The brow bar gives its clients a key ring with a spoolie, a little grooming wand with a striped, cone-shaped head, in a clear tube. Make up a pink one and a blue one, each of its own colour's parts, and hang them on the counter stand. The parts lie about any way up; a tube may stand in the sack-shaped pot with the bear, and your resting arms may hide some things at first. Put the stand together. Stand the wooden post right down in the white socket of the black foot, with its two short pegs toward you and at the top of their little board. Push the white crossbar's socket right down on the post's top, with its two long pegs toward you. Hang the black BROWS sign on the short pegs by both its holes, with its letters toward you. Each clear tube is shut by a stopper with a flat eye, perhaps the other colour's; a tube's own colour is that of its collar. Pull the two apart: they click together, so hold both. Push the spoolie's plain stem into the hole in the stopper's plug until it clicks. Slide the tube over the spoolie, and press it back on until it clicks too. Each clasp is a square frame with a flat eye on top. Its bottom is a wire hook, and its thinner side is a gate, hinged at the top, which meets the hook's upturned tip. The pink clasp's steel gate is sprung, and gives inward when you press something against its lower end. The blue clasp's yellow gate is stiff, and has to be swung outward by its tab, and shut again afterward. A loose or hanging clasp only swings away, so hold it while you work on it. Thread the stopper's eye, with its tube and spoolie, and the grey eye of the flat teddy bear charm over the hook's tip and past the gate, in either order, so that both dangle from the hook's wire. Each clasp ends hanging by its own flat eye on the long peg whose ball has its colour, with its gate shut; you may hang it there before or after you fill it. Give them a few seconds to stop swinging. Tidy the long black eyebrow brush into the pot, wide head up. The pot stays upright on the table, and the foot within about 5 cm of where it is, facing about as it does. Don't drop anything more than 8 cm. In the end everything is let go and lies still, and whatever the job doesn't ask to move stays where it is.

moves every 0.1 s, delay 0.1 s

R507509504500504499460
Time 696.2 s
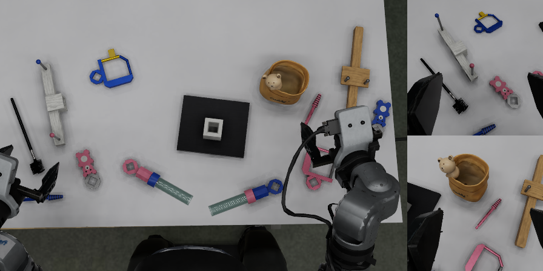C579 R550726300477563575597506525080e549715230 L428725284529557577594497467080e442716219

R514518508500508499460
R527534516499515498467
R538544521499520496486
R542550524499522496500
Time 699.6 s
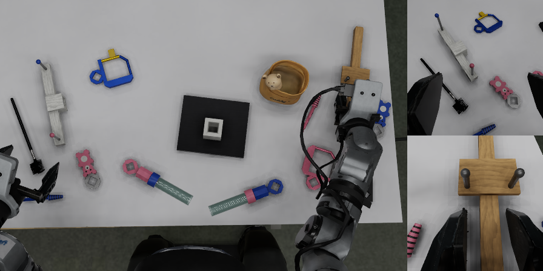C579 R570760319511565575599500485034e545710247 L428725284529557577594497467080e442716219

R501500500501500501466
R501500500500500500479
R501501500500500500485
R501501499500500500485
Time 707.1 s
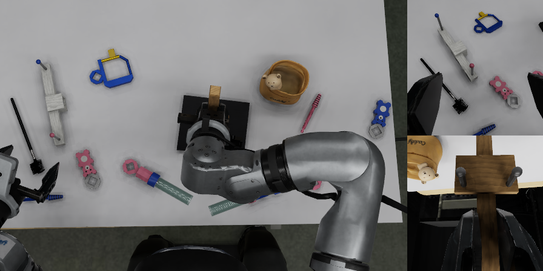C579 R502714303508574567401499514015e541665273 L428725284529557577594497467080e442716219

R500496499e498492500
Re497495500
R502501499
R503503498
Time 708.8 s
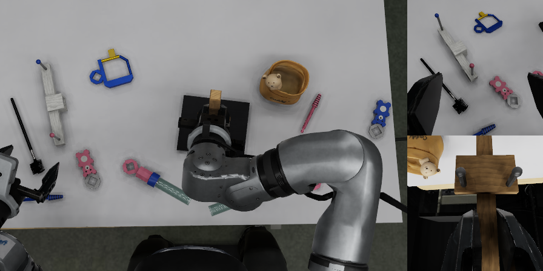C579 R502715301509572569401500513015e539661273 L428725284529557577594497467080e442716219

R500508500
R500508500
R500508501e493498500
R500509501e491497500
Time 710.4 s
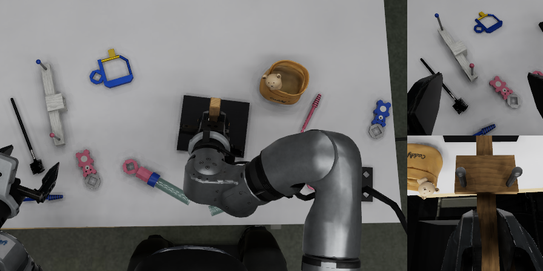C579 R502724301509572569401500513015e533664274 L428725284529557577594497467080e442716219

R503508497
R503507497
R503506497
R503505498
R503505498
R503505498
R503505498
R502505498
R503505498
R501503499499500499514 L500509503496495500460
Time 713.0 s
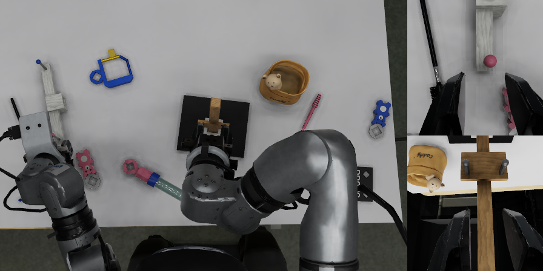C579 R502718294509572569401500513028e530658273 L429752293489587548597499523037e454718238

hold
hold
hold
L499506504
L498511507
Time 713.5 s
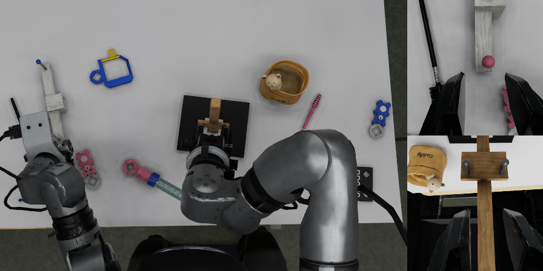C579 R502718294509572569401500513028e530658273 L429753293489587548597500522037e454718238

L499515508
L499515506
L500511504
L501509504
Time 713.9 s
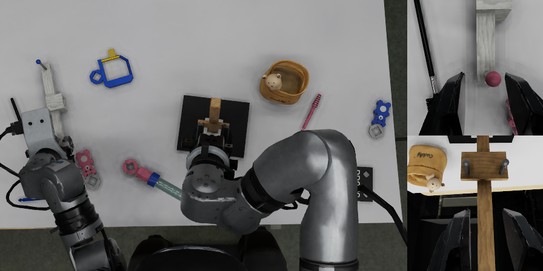C579 R502718294509572569401500513028e530658273 L428757295488587548597501523037e456718240

L501508504
L502508505
L502509505
L502508504
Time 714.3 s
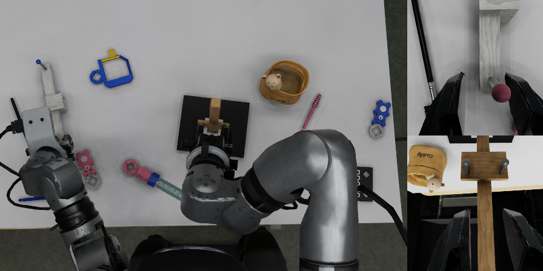C579 R502718294509572569401500513028e530658273 L427759297488587548597501523037e456718241

L502506503
L503503502
L503501502501501499464
L504501502501501499464
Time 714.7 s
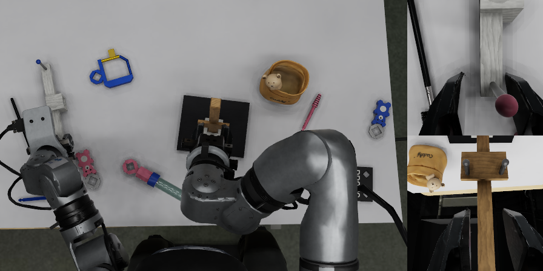C579 R502718294509572569401500513028e530658273 L427760297488587548597501523021e456718241

L503501502501501499478
L503501501501501499483
L503501500500501499483
L502501500500500499483
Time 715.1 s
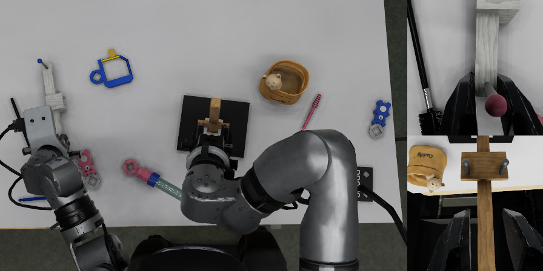C579 R502718294509572569401500513028e530658273 L427760297489587549597500522018e456718241

hold
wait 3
R494500492495502504522 L500484500
R488500484489504507522 L500468500
R476500471480506514513 L502463502504504506490
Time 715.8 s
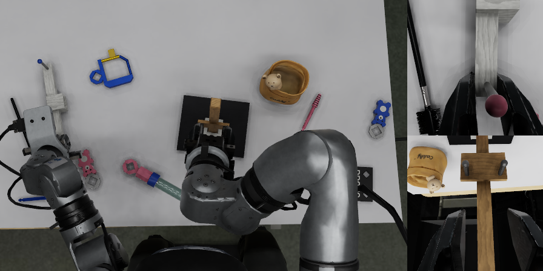C579 R500717293508575566401497515048e531659273 L428757297491587548597498522018e456718240

R468500461473508518500 L506467504508508511490
R463497455469509521500e503512502 L515467505514515517490
R461495454468509522500e500515502 L518460505518518522490
R463494456469509524500 L522453508522522525490e515509468
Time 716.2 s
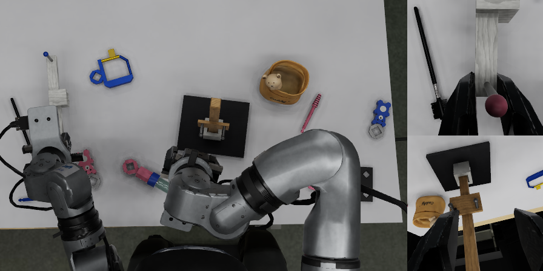C579 R490718278495593536406484529049e533664273 L432747297486579559599511509018e456719235

R466493459470510525500 L522449510523522526490e513506469
R477489469475511529500 L522449509523522527490
R487486475478512531500 L521449508523522528490
R504483487485514533500 L525450507522523526490
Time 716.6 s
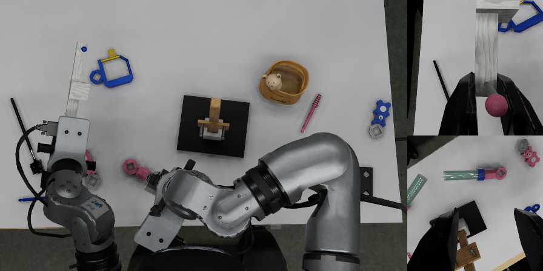C579 R483717267469595507419470551049e541675271 L440733298484557580591540490018e458721223

R513480494490514535500 L526450507522523526490
R526477504496515536500 L526450506522523526490
R531475508500515537500 L528452504523523525490
R534471512504515536500 L530453504522523524490
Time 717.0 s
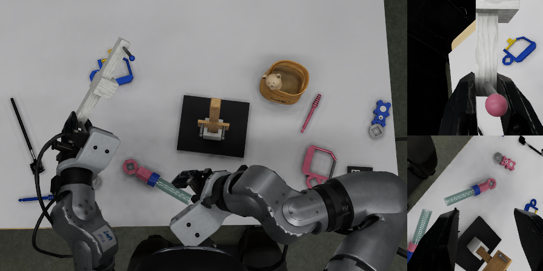C579 R493715267437577508451453573049e563687254 L448717300495532595570569480018e454720216

R534468514506514537500 L531455503521523523490
R535466517507515537500 L535458503520524523490
R538466519507516537500 L537463502519525523490
R541466520507517536500 L543467502518526522490
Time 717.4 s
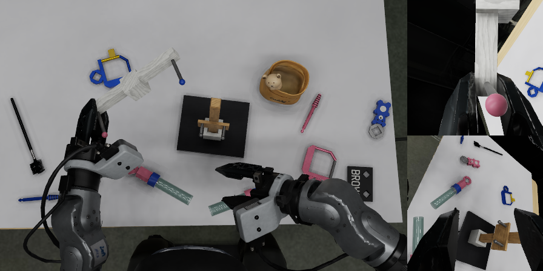C579 R509707272414542528496439579049e576690224 L462702302521509597537591484018e445717216

R544468519505518536500 L546471504517527522490e483495522
R546472517504519535500 L550476504515527521490e486495530
R548475516502519535500 L551480505514527522490
R541480512501516529500 L542486504511522518490
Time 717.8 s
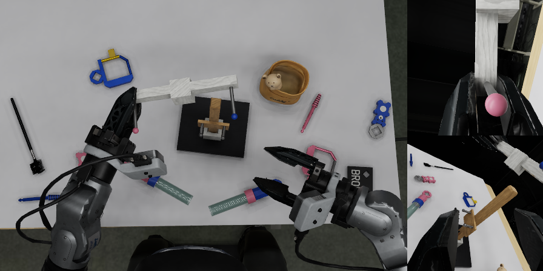C579 R524700279413505549538444573049e573693213 L480692304552500586509599495018e439715225

R534484509500513523500 L532491503508517514490
R519490503500507513500 L516497502503509507490
R510495500500503507500 L505498501501503503490
R504497498500501503500 L497499501
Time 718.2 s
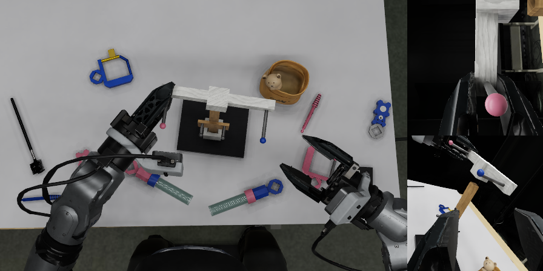C579 R530697281418493556552450570049e571696210 L488691304562502578499600498018e437713232

R503498498 L496497502
R501497497 L496497502
R501497497 L496497502
R501498498 L496497502
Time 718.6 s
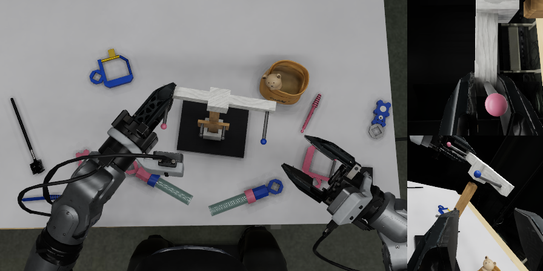C579 R530697280418492557552451570049e571696210 L487691304562502578499600498018e437713232

R500497499 L496497501
L498498501
hold
hold
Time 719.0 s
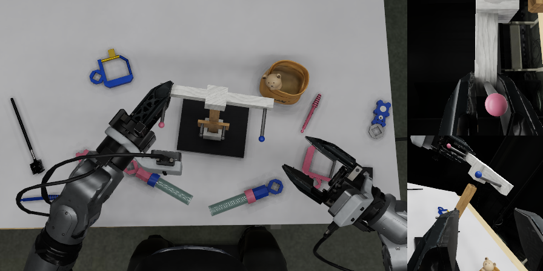C579 R530696280418491556553451569049e571696210 L486691304561501579499600499018e437713232

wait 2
L500503500
L500506500500499498490
L500507500
L501509500
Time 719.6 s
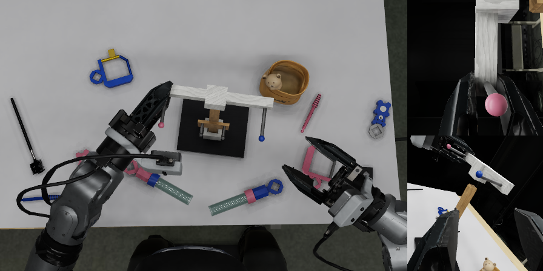C579 R530696280418491557553451569049e571696210 L486691304560500580501600500018e437713231

L501509500
L501510499499500499490
L501510499
L501510499
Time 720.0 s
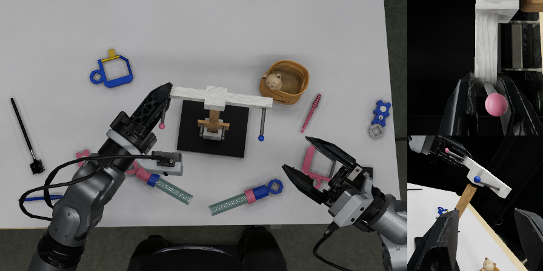C579 R530696280418491557553451569049e571696210 L486694304560499580502600500018e438713230

L502509500
L502509500
L501510500
L501510499
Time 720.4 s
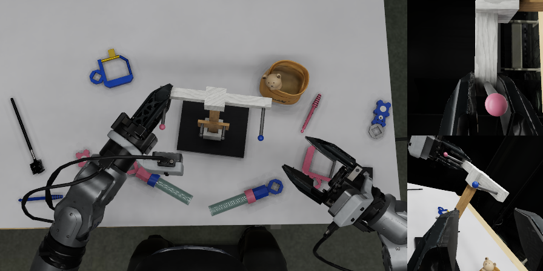C579 R530696280418491557553451569049e571696210 L486696305559499580503600500018e438714229

L501510499
L502510499
L502509499
L501509499
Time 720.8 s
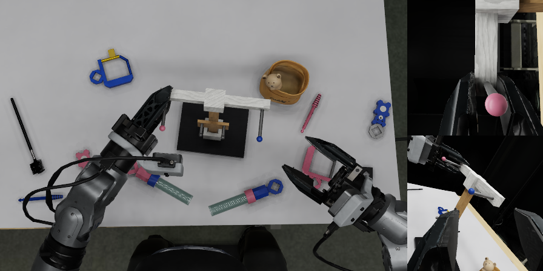C579 R530696280418491557553451569049e571696210 L486698305559499580502600500018e438714228

L501510499
L501510499
L502510499
L501510499498500501490
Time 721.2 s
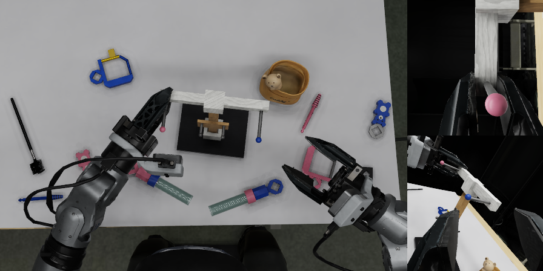C579 R530696280418491557553451569049e571696210 L486701305559499581502600500018e438714227

L501509499
L501509498497500502490
L501510498497501502490
L501510498497501502490
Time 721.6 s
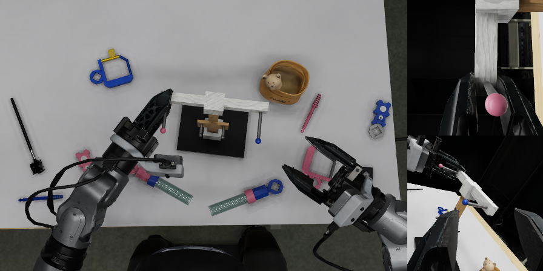C579 R530696280418491557553451569049e571696210 L486702305559500581501600499018e438714226

L501509498497501502490
L501509498497500502490
L501509498497500502490
L501509498497501501490
L501508498497501501490
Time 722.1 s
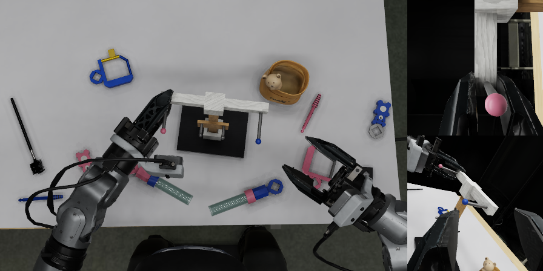C579 R530696280418491557553451569049e571696210 L486702305559500581501600499018e438714226

L501508498497501501490
L500507499497500501490
L500507499
R507510498496505501517 L500503499499500501514
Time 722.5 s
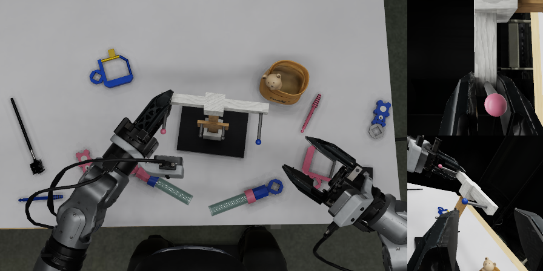C579 R530696280418491557553451569049e571696208 L486703304559500581501600499018e438714226

R514520496492510502517 L500500500500500500514
R526536494486519504510 L500498500501500499511
R534546493482525504500 L500494500503500498500
R539553492480528505500 L494493493503500498500
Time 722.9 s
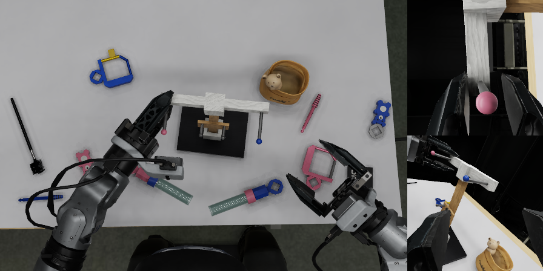C579 R538707278431497572568464564066e568696202 L486705304559503580500600496030e438714225

R539555491479528504500 L489493485
R540557491478529505500 L485493480
R539559489477529505500 L485493479
R538560488476529506500 L490492487
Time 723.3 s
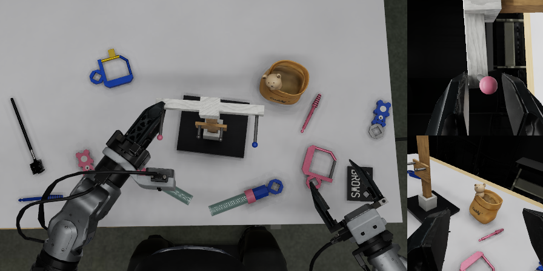C579 R552725275460514591589482542066e562697195 L481705298559503581500600496031e435712220

R538561486476528506500 L496491495503500499500
R538561485475528506500 L500486500504500498500
R538561484476529507500 L500489500504500498500
R530551487480524506500e490512504 L499490500504500498500
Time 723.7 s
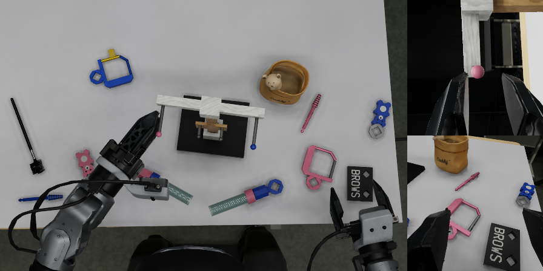C579 R566744272491538592599496512066e558699194 L481705296560504580499600495031e434711217

R523542488484519505500 L499490501504500498500
R514525491490511503500 L499493501502500498500
R506513494494505501500 L500495500
R500506497 L501497500
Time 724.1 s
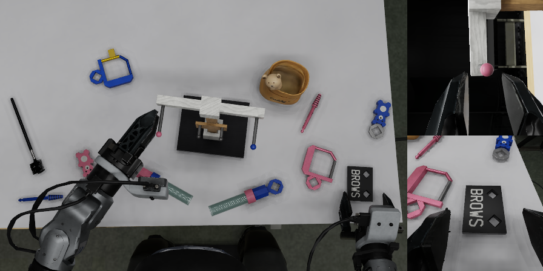C579 R573754269504549587600500496066e556702195 L480704297559501580501600498031e434711217

R498503498 L500498500
R497501499
R497501499
R498502499
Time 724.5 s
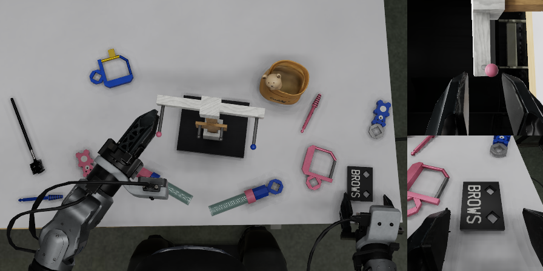C579 R573754269504550586600500495066e556702195 L480703297559501580501600498031e434711217

R498502499
R498502499
R499501499
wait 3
R500506505
R500510510500501500500
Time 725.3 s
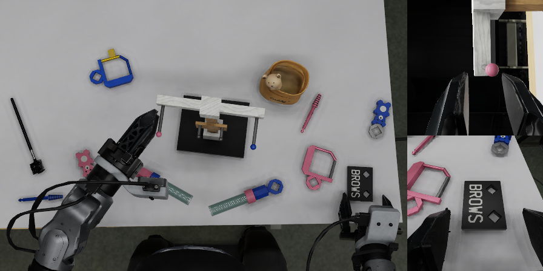C579 R572755269504551586600501495066e556703196 L480703297559501580501600498031e434711217

R501513511
R501510510
R501508507
R501506507
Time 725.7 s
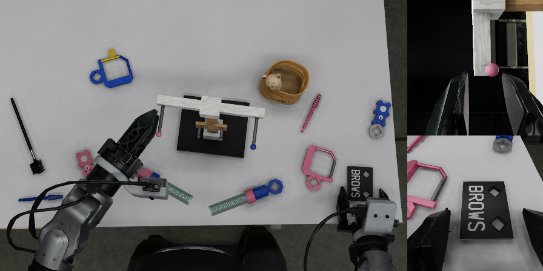C579 R572758273505551586600501494066e556705199 L480703297559501580501600498031e434711217

R500505507
R500504508
R500503509
R500503508
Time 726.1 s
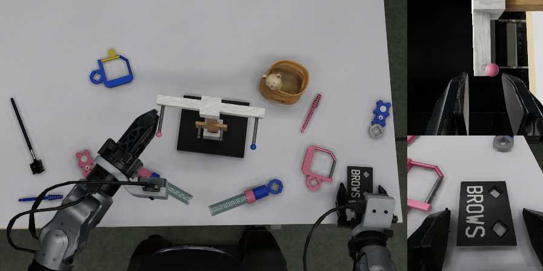C579 R573760275505551586600501494066e556706202 L480703297559501580501600498031e434711217

R500502505
R500502502
R499501501500500501460
R499501501500501501460
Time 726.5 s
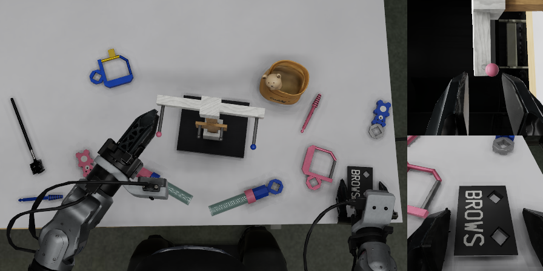C579 R573760276506550586600500494054e556707203 L480703297559501580501600498031e434711217

R499501501500500501460
R498501502500500501460
R499501501499500501460
R499502500499500500460
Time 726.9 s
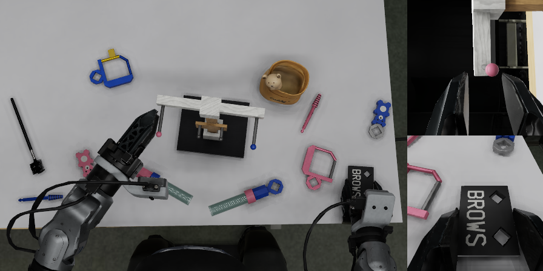C579 R573760276505550586600500493047e556707203 L480703297559501580501600498031e434711217

hold
hold
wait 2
R500485499
R500469499
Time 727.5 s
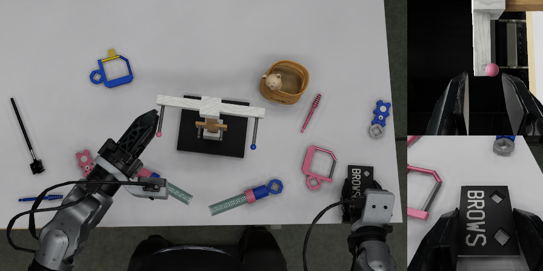C579 R573760276505551586600501494047e556706202 L480703297559501580501600498031e434711217

R492465501505497495490
R486468507512494490490
R473471505518490481490
R462470502522486475490
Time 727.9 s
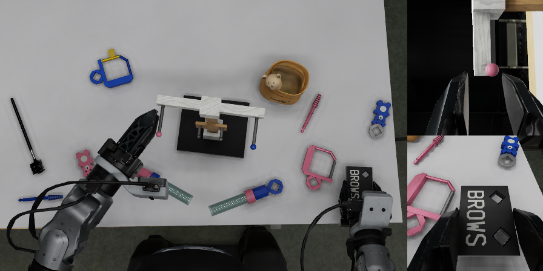C579 R568752275505546588600492498047e555704197 L480703297559501580501600498031e434711217

R454466501525483472490
R452465500525481471490
R451467497523481471490
R449468496523481471490
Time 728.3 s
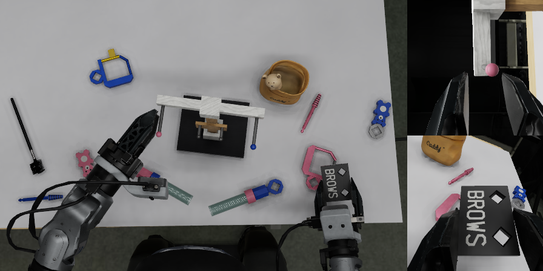C579 R554743275499521598590458510047e550705195 L480703297559501580501600498031e434711217

R448470495523481472490
R447471494523481472490
R447473496522480473490
R446474498522479473490
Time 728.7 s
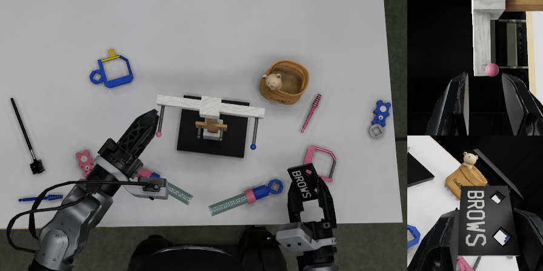C579 R538734274482500598568427512047e547706195 L480703297559501580501600498031e434711217

R445478504521477474490
R445483507519476475490
R445491513516474475490
R446497516514473475490
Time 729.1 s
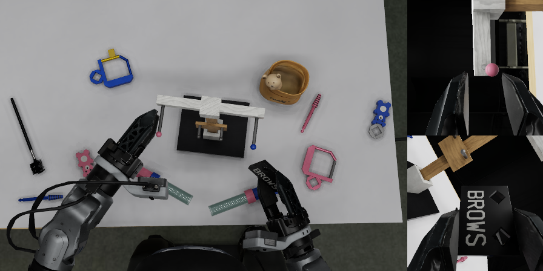C579 R520729277455489588538408508047e547710201 L480703297559501580501600498031e434711217

R446504521512471476490
R447509522509471476490
R455512517505476480490
R465510511503481485490
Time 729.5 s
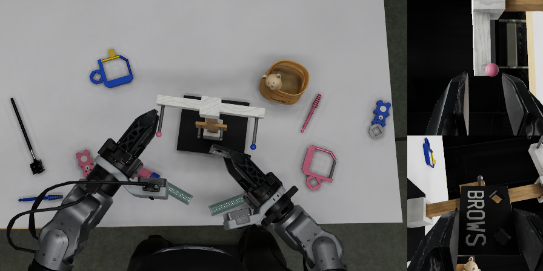C579 R504731287427496568508400502047e550714215 L480703297559501580501600498031e434711217

R479506503501488492490
R489502499501493497490
R495499496500496500490
R496496497501497501490
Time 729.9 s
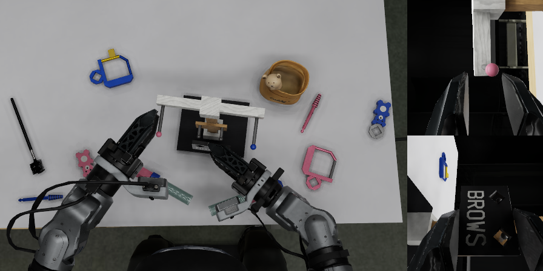C579 R499734288422502562499400502047e550714221 L480703297559501580501600498031e434711217

R496494498501497502490
R496494498501498502490
R496495499
R498496500
